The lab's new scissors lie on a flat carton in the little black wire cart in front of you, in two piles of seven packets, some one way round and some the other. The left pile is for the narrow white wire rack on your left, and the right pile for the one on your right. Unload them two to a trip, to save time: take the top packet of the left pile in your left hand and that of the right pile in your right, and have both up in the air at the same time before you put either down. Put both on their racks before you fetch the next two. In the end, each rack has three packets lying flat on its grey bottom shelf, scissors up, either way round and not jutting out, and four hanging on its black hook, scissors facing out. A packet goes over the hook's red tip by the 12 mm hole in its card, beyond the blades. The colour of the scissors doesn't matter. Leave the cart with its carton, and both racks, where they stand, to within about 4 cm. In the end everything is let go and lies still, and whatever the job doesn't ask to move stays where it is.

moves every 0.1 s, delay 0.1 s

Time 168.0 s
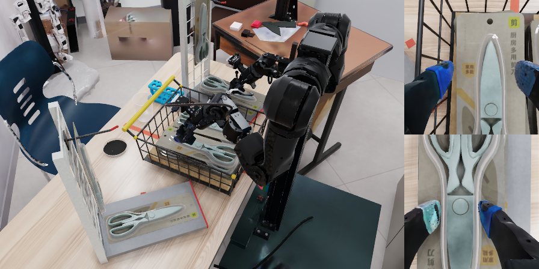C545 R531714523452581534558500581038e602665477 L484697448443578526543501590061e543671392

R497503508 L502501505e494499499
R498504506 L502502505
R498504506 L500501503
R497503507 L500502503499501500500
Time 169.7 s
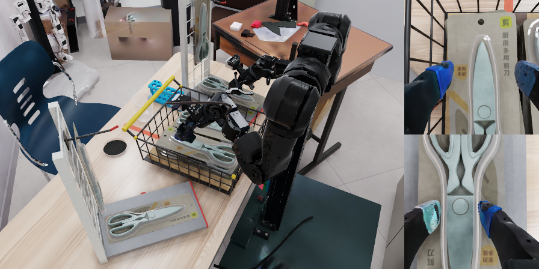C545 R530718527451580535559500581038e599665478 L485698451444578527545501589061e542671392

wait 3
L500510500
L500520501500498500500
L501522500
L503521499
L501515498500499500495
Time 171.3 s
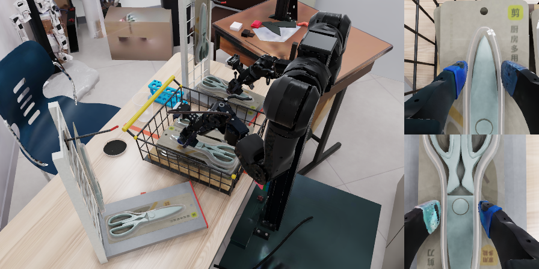C545 R530718527451580535559500581038e599665478 L485707452444578527544501590034e544672393

L501467499
L493450492502499506490
L488444483502497510490
L488456474502496512490
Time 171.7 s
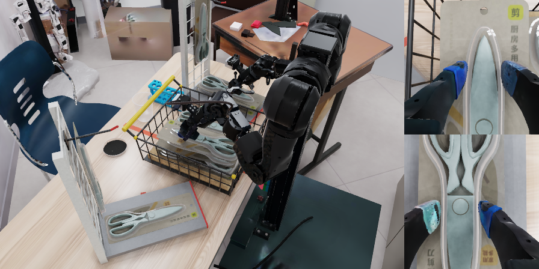C545 R530718527451580535559500581038e599665478 L485695448443578525543502590034e542671391

L487469471503496513490
L489480469502495512490e517500482
L489481469501495512490e520499484
L490480469502495512490
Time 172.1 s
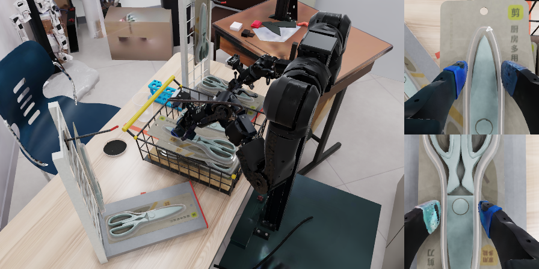C545 R530718527451580535559500581038e599665478 L481683438430567524537505593034e544671384

L490482472502496511490
L490482471501495512490
L490480470501495513490e520495486
L492483475501496511490e519496492
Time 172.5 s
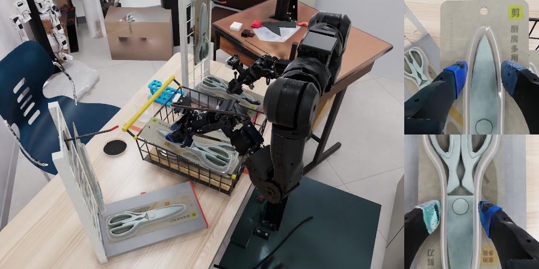C545 R530718527451580535559500581038e599665478 L477676427419555521530508595034e549670378

L492482473502495512490
L490478468502494516490
L490474464501492519490
L492474466502492519490e525493495
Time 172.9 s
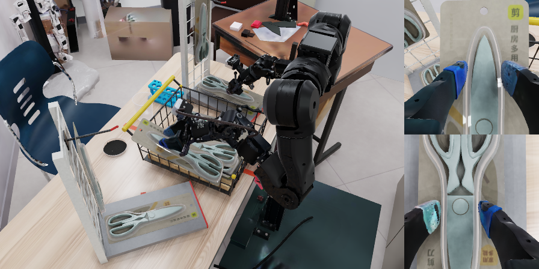C545 R530718527451580535559500581038e599665478 L473669416409538516521510597034e557667373

L494475472502492519490e525495503
L496477474502491519490
L498479479502492518490
L499481481502491518490
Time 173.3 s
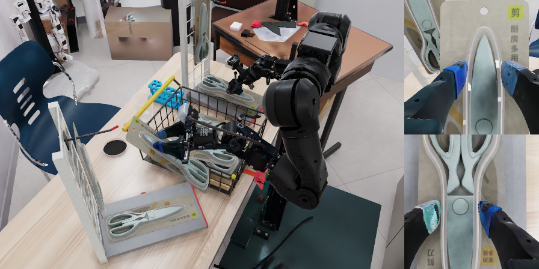C545 R530718527451580535559500581038e599665478 L470659405401512507508510599034e564665372

L500481483502491518490
L500481484502492518490
L500480484501492519490e505503514
L500479484501491519490e502504516
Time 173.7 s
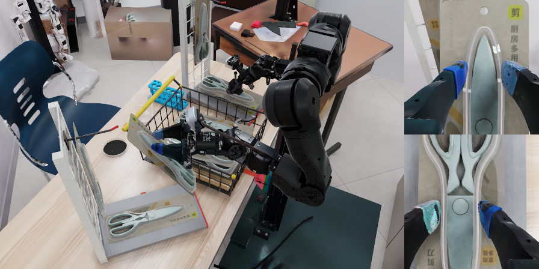C545 R530718527451580535559500581038e599665478 L470652399401488495494506600034e567665374

L496479484502492517490
L492477486502494515490
L492483490501496510490
L493489495500498505490
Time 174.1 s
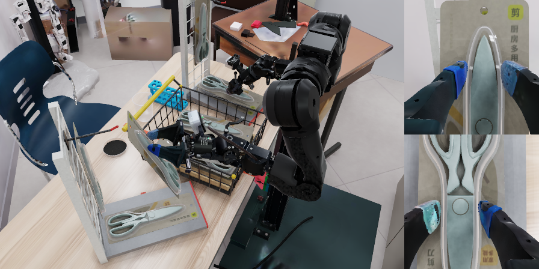C545 R530718527451580535559500581038e599665478 L468645393406469485484501599034e566667379

L496494498
L496495499
L496496499
L498496499
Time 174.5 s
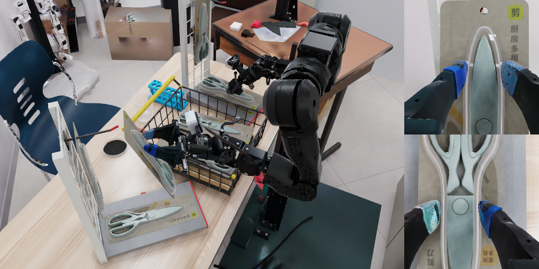C545 R530718527451580535559500581038e599665478 L466644392407468484483500598034e564668379

L499496499
L500496500
L500495500
L500495500
L500495500
L501496500
L501497500
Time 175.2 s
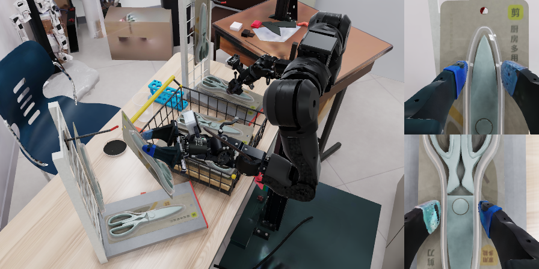C545 R530718527451580535559500581038e599665478 L465644392407468483482500598034e563668379

L500498500
hold
hold
hold
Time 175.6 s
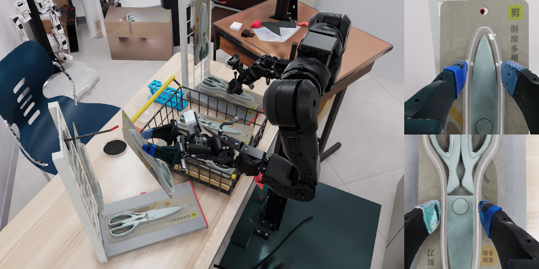C545 R530718527451580535559500581038e599665478 L465643392407467483482500598034e563668379

hold
R498507503502500501490 L497499499
R495513506504500503490 L494499499
R497515504 L493500498
R500514498 L493502498
R500508498500499499514 L493502498
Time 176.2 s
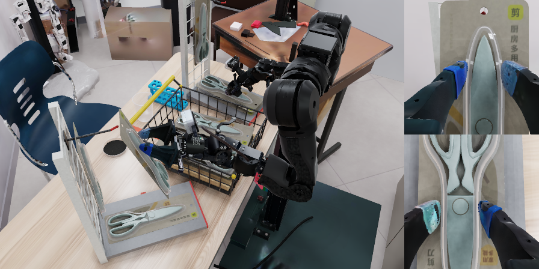C545 R529721530449577539559498581038e598666478 L464643391408466483482500598034e561668379

R499504499500499500510 L494502498
R499501498499500500522 L493504498
R501501498499500499514 L491507498
R503487495499500499509 L489507497500500501490
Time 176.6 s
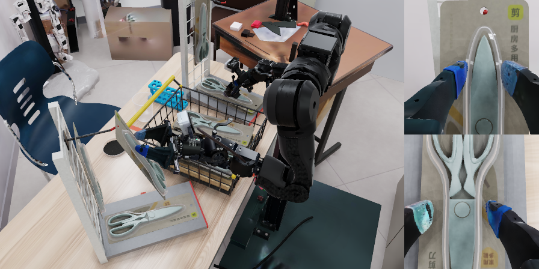C545 R529722530448576539558498581057e597666478 L461643390408466483482500598034e559669379

R504472493 L488506497
R503476494 L491504498500499501490
R501481487500498499500 L489502497499498504490e490503509
R499481477499497498500 L486501496498497507490
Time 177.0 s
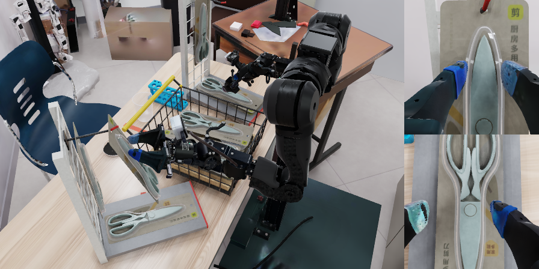C545 R528713527447576538558499582062e600665477 L457645389409463483481501598034e555670380

R495476472499497499500 L484504495499497506490
R494478469499497499500 L485504496499497506490
R494481467499496499500 L485504496499497506490
R493482465499495499500 L485502496499497506490
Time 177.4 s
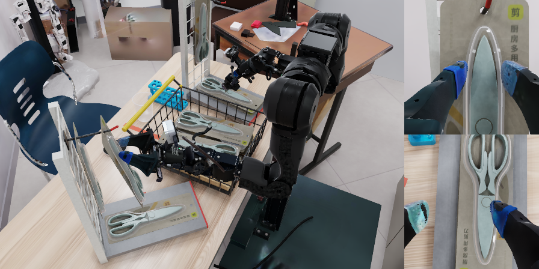C545 R526703519447576537555498583062e602665476 L452645388414454480477501597034e549671384

R496490476499497499500 L490502498500498503490
R495491475498497500500 L489502497499498504490
R495490470498497498500 L487502496499498506490
R494491472499496499500 L488502496499498504490
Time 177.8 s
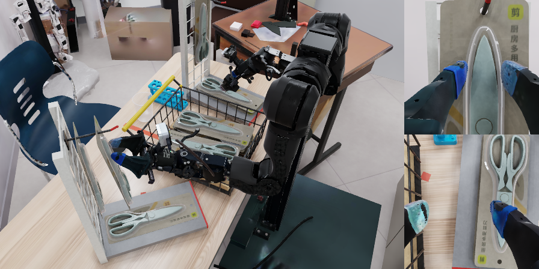C545 R523697509446577534552498586062e602665474 L447645387418446478474501596034e542671386

R493492471499496500500 L489503497499498504490
R493492468499496499500 L488501497499498505490
R494495474498496499500 L490502497500498503490
R494496476498497500500 L493502497500499502490
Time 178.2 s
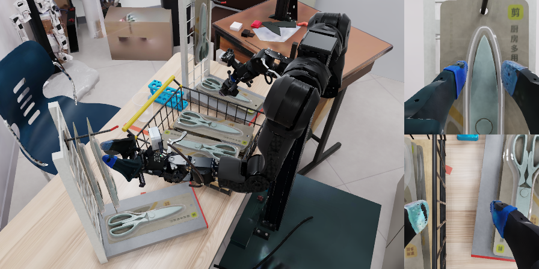C545 R521694498445578531547498588062e601666472 L443646385423441477471501596034e536670388

R494497473499497499500 L493502498499499503490
R491500464498495499500 L492502497500499503490
R491503466498495499500 L493503498500499502490
R492508469498496499500 L497502499
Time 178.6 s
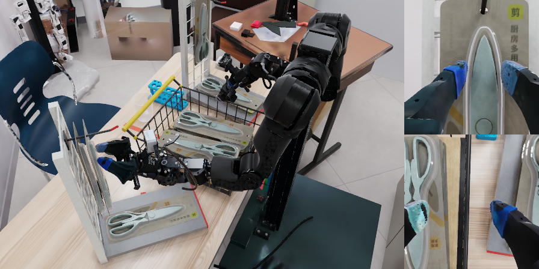C545 R518692489444578528543498590062e599668469 L440646385425438476469500595034e532669389

R493510472498496499500
R495512476499496499500
R496513478499497499500
R498514480
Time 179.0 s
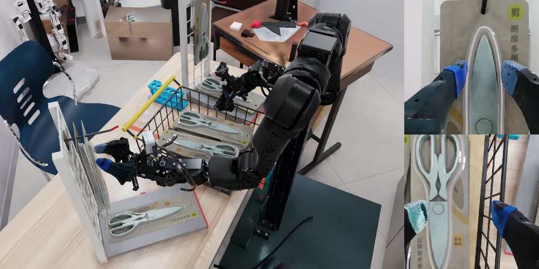C545 R514694479442578525539499592062e597669466 L440647384426437476469500595034e531669390

R498514482
R501511488499499498500
R502510489499498498500
R501510491
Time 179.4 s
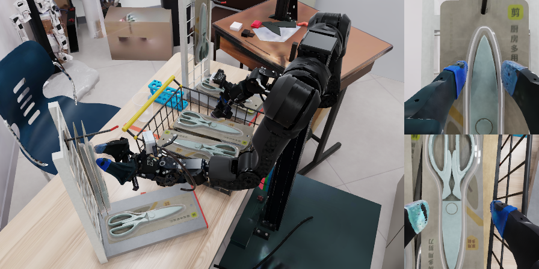C545 R513697475441577524537500593062e596669464 L440646384426437476469500595034e531669390

R501510490
R502510491
R502509491
R503509492
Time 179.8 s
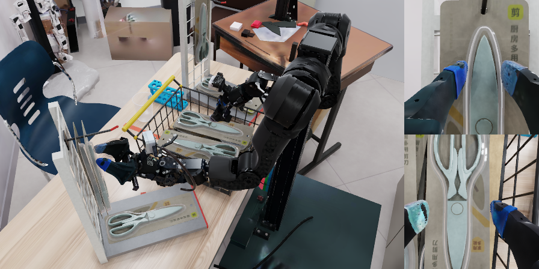C545 R512699472441577524537500593062e596669463 L440646384426437476469500595034e531669390

R502508493
R502508493
R502507494
R503505496e500500503
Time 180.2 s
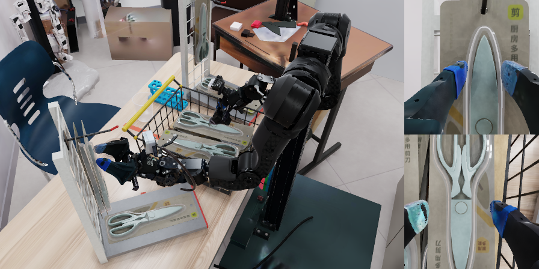C545 R512700471441577523537500593062e595669462 L440646384426437476469500595034e531669390

R503504497e501500504
R502504497
R503504497
R503504497
